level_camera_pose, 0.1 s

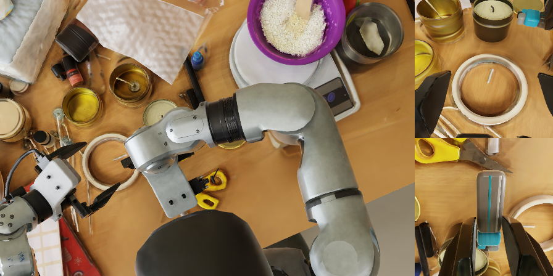R -72 892 98, 2 100 -2, -91 1 -42, 21. L -177 902 92, 68 48 56, 64 -1 -77, 82. Camera 963, 0 99 15, 100 0 0
R482723274502600498409501458021 L456726273568548556564499423082

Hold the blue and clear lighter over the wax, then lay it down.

R481715277501600496403500476010
